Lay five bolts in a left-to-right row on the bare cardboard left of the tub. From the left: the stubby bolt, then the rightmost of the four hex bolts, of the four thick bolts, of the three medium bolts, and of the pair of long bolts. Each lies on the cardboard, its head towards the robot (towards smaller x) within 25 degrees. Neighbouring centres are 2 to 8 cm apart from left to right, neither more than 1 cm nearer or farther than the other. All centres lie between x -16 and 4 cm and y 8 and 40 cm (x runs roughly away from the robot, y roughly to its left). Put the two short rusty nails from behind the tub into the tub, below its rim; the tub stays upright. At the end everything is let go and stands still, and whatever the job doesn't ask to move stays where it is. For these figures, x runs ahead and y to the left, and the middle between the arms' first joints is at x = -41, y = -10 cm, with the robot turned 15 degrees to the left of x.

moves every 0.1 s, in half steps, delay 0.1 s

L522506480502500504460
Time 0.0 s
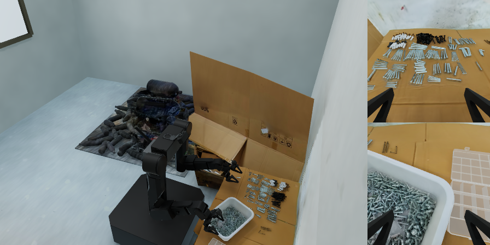C534 R556858504571563470459502409099e455867537 L602858607584538461458499409099e502867663

L543510459503500507460
R498500496 L572516426510502522460
L586524407514502537463
L598522400516502541479
L595526399519502542494
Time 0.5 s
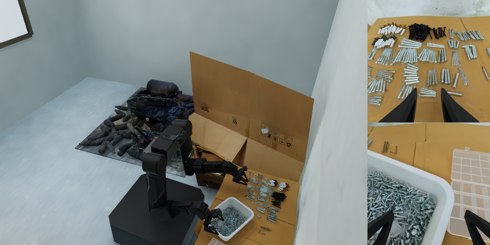C534 R556858504571563470459502409099e455867537 L616862594574558466459500409029e520865651

L591534405520502541500
L587536405518502540500
L574534419511502526500
L560532432506502513500e577434457
L519548470506500513500e536468488
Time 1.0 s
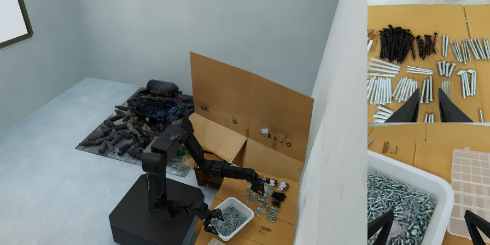C534 R556858504571563470459502409099e455867537 L638865573556579474458499409026e549850631

L492552497507502512500
L488536512502500505500
L488532512502500504500
L489530514
L492522512502498504500
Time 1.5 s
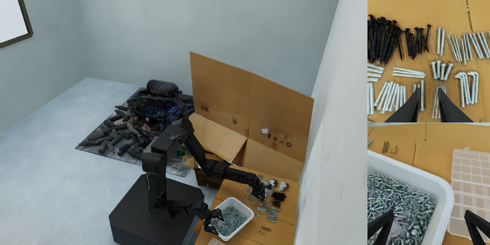C534 R556858504571563470459502409099e455867537 L637873570551583476457500410026e552847629

L498514510e505500515
L499510507e506498515
L502506510
L504504509
L503506507
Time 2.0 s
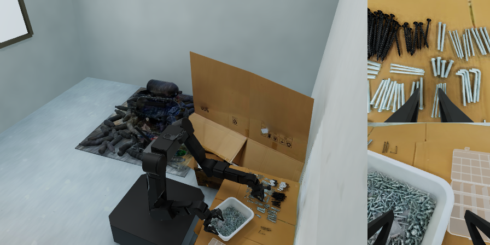C534 R556858504571563470459502409099e455867537 L637874570550583476458499409026e552847630

L503504507
L501504508
L501504508
L503504507
L503506507
L501506508
L503504507
L503504507
L504504514502496499500
L507504516500492500500
L506504513
L502506510
L503504507
L503504507
L501504508
L503504507
L503504507
L501504508
L503504507
L503504507
L501504508
L503504507
L503504507
L500510509500498500494
L498514510501498502494
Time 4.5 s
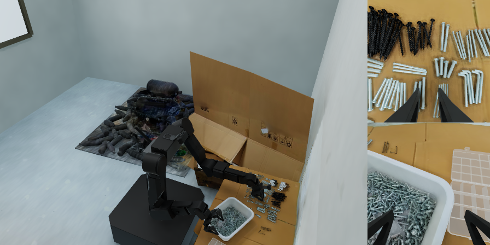C534 R556858504571563470459502409099e455867537 L637874571550583477460499408026e552847630

L494520511
L492522512
L489526514502500504500
L489526514
L492522512502498504500
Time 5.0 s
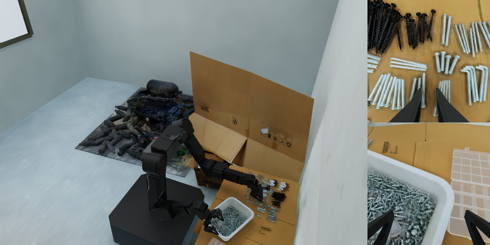C534 R556858504571563470459502409099e455867537 L635878572549584478460499408020e551848631

L492522512e504502518
L494520511e504500520
L494522516504502500500
L493520514503500503494
L495520513503500503494
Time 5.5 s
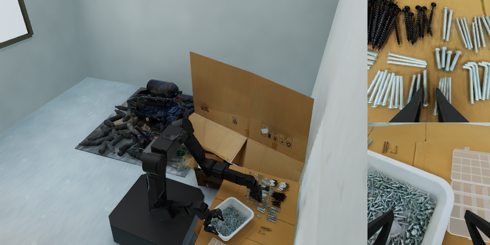C534 R556858504571563470459502409099e455867537 L634879572549585478460499408019e552849633

L495518513502498504491
L497516512501498502493
L498514510501500502495
L498514510
L499514512
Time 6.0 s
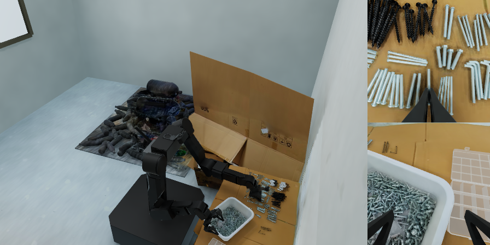C534 R556858504571563470459502409099e455867537 L634880572548585479461499408003e551849633

L499514512
L499514512
L506502508500500500500
L511492506499500498500
L511492506
L509496505
L509496505
L507496506
L509496505
L509496505
L506496504
L507496506
L509496505
L509496505
L508496503
L506496504
L507496506
L501470508
L498444514
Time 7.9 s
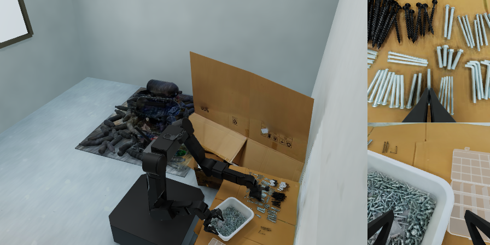C534 R556858504571563470459502409099e455867537 L634879573547586479460499408003e551850634

L468442541499504494500
L435454566499508492500
L409486586498512496500
L405492586498516496500
L412478587497516493500
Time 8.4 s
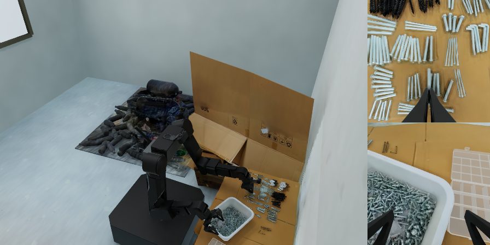C534 R556858504571563470459502409099e455867537 L619873586544587477454499411003e542856648

L412478587497514493500
L413490586499514492500
L413500580498514495500e434496619
L436518568498508496500e446490600
L455530551502506495500
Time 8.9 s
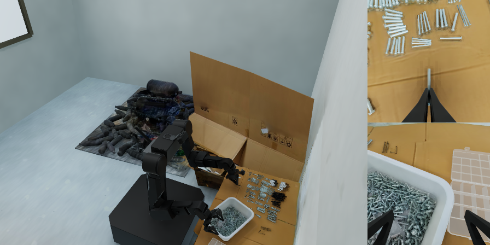C534 R556858504571563470459502409099e455867537 L597874607543585470443499418003e524861672

L469534518
L483530510
L498514505
L500504504e504494509
L502504504e506494508
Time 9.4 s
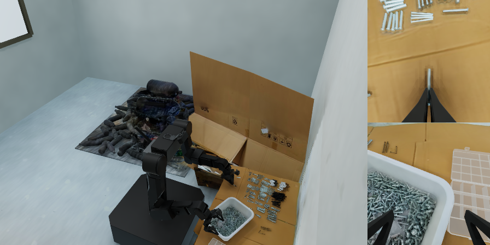C534 R556858504571563470459502409099e455867537 L591880611543584468442500419003e517860681

L499504503
hold
hold
L500502500500500500516
L500500500500500500516
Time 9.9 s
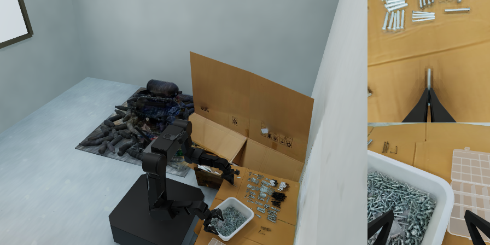C534 R556858504571563470459502409099e455867537 L591880611543584469442500419005e518860681

L509484511501496502510
L516468521500490500500
L535460535498468496500
L547458543499450494500e514504478
L543470533496448495500e513510466
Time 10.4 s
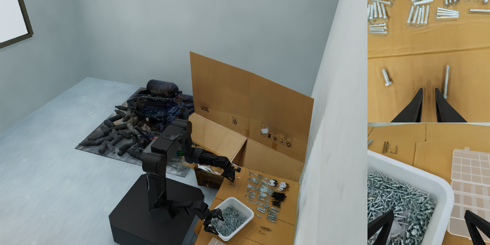C534 R556858504571563470459502409099e455867537 L595878619546586479457501410017e518860681

L536482528498454495500
L534494522495464498500
L535502526496472500500
L533506525498482501500
L526512510498494501500
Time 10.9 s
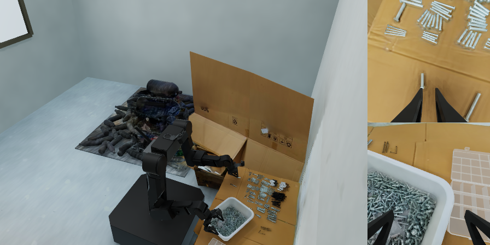C534 R556858504571563470459502409099e455867537 L603875628553585495490501401017e520862675

L516508502
L509500500e511496504
L507494497e509496505
L508492499
L510492498
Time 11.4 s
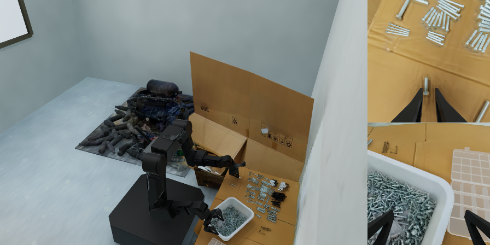C534 R556858504571563470459502409099e455867537 L604878629552585496492500400017e521861675

L510492498
L508492499
L508492499
L508492499
L508492499
L508492499
L508492499
L505494498
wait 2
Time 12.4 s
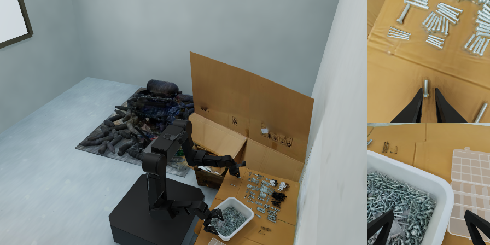C534 R556858504571563470459502409099e455867537 L605876629553585496492500400017e521861675

hold
L504504505
L509510509
L509514511
L508516508
L507516506
L507514506
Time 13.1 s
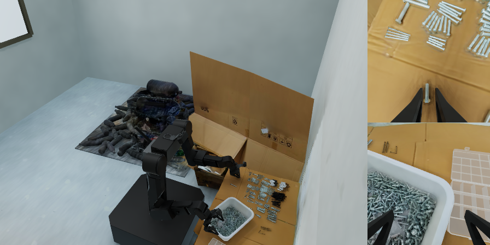C534 R556858504571563470459502409099e455867537 L607879629553585495491500400017e522861675

L506514504e506496508
L503514503e506496508
L503510503
L501512502
L498512501501500502494
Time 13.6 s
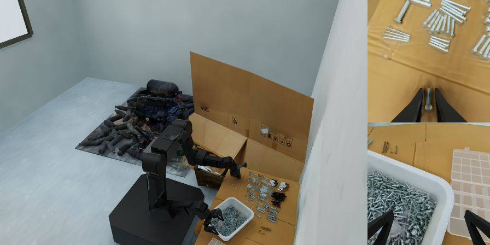C534 R556858504571563470459502409099e455867537 L608881630554584495491500400017e522860676

L496512502501500502494
L497512503501500502492
L496512506500498504494
L496512506502498504495
L496512506
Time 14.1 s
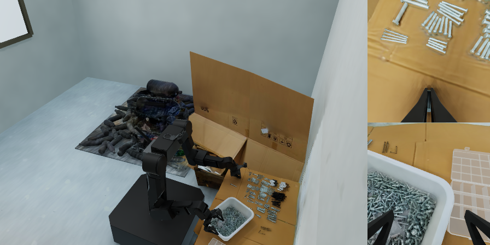C534 R556858504571563470459502409099e455867537 L608881629554584494491499400004e523860676

L496512506
L496512506
L496504506502498504504
L496496506
L498494505
L500496504
L500496504
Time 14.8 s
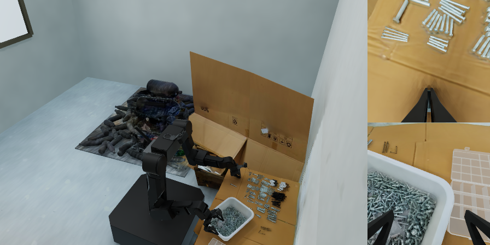C534 R556858504571563470459502409099e455867537 L608881629553585495491499400004e523860676

L500496504
L500496504
L500496504
L499496503
L499496503
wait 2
L504478505
L508456508499502498500
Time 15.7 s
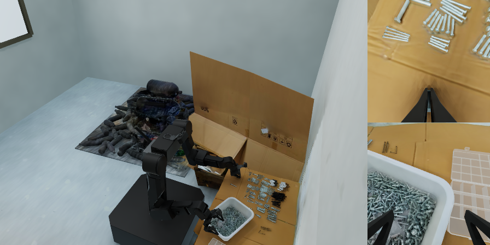C534 R556858504571563470459502409099e455867537 L608881630552586496491500400004e524859678

L525454513498526495500
L535464515498550495500
L537484538504550494500
L529500531502548499500e532436582
L522520525503538501500e528448560
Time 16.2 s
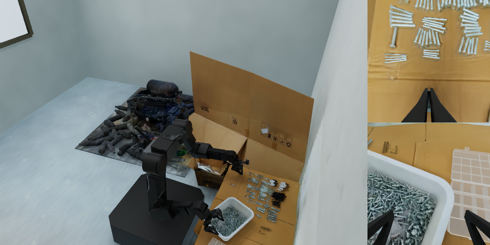C534 R556858504571563470459502409099e455867537 L612874631549584478461499408004e528852689

L520524522504532500500
L510530509499516503500
L510532507
L503520503
L499510498
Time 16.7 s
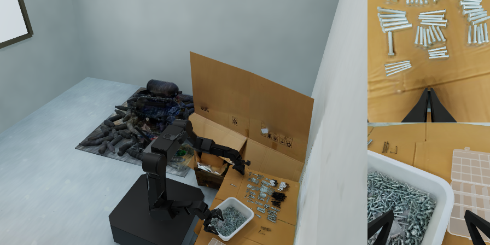C534 R556858504571563470459502409099e455867537 L616880636543584468441500419004e532844699

L499502494
L499502494
L499502494
L499502494
L499502494
L500502496
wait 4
L501498497500500500523
L499498498500500500523
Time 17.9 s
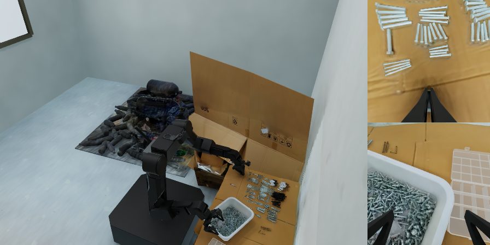C534 R556858504571563470459502409099e455867537 L616880636543585469441500419008e533844698

L505474491500500500515
L508452483
L529434446497500493500
L542432412493500490500
L549458382491500489500
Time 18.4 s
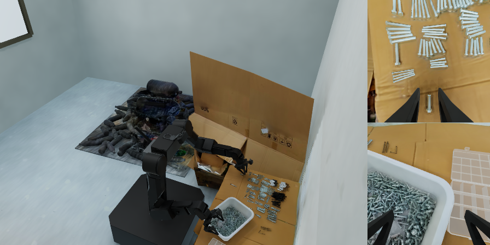C534 R556858504571563470459502409099e455867537 L620872631544584470443501418025e538844694

L551484377489500490500
L549508382490498493500
L551510388493496494500
L553508387492498492500
L555508386492498492500
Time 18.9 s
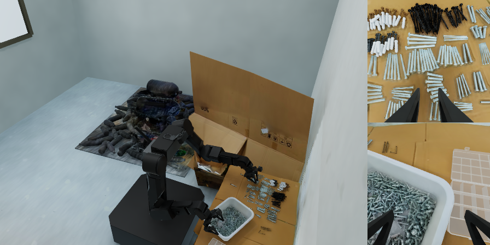C534 R556858504571563470459502409099e455867537 L634867602554576464444501417025e551846671

L552512390493496494500
L551512388495496493500
L551514388495498493500
L552514390493498494500
L549518398497496497500
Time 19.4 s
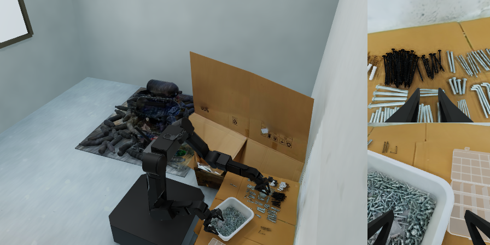C534 R556858504571563470459502409099e455867537 L649866573563566459445501416025e562840646

L545520404
L535520417502498504500
L530518434504498505500
L506540473506498508500
L484554503507498512500
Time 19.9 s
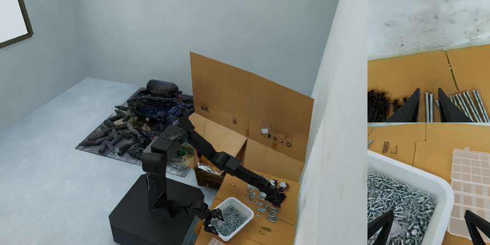C534 R556858504571563470459502409099e455867537 L661865551566562459447500415025e571823623

L475560513506500508500
L475558513505500507500
L481546511505500507500
L486534508
L488528507
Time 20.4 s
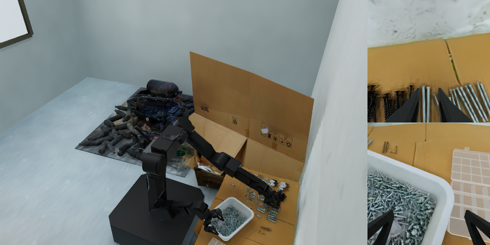C534 R556858504571563470459502409099e455867537 L658872552564566460447500415025e571823621

L487526506
L487524506
L491520504
L493514503
L493512503
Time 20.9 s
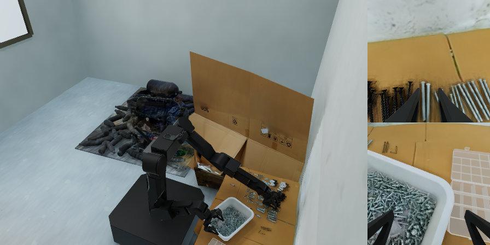C534 R556858504571563470459502409099e455867537 L657874552563567461447500415025e570824621

L495510502
L493514503
L493514503
L493514503
L493514503
L493514503
L493514505
L495512502
L498504501
hold
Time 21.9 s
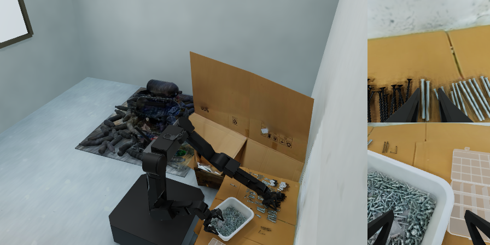C534 R556858504571563470459502409099e455867537 L656876553563568461447500415025e570824622

hold
L496504502501500502494
L495510502501500502494
L493514503501500502489
L491518504502500504491
L491520504502500504495
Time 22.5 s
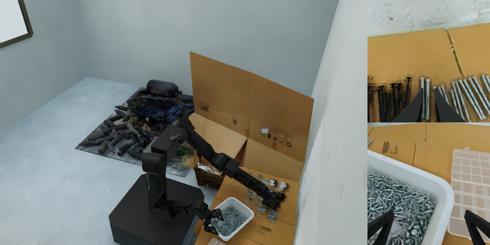C534 R556858504571563470459502409099e455867537 L656877553562568461447500415013e570825622

L491520504
L489520505
L487526506502500504500
L489522505
L489520505502500504500
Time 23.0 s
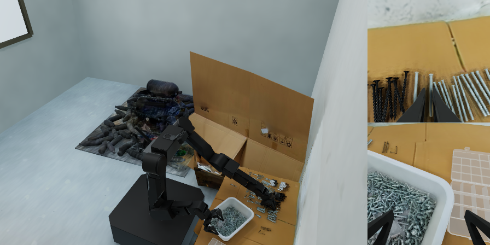C534 R556858504571563470459502409099e455867537 L654880553561569462447500415010e569826622

L491518504502500504495
L491518504501500502495
L491516504501500502496
L491518504
L492518506
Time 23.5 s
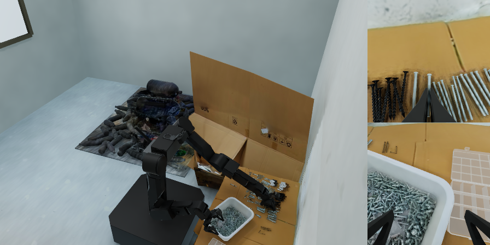C534 R556858504571563470459502409099e455867537 L654880553561569461446500416003e569826622

L492518506
L499506503501500502504
L504494500500500500500
L504494500
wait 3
L496472506
L491446509
L457444532496500495500
L422456556496500495500
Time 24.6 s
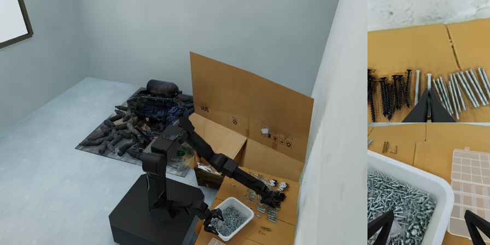C534 R556858504571563470459502409099e455867537 L652874555559572463447500415003e567830627

L406476559495526493500
L412478552495550493500
L443472549498560495500
L460474539498564495500
L467488534501564497500
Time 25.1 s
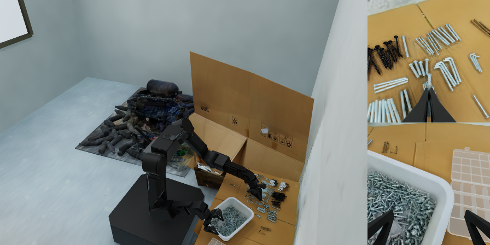C534 R556858504571563470459502409099e455867537 L631872567541571443419498441003e560842652

L473492534504562498500
L483494536505560498500
L479498538504562500500
L478504538505562502500
L481504537505560502500
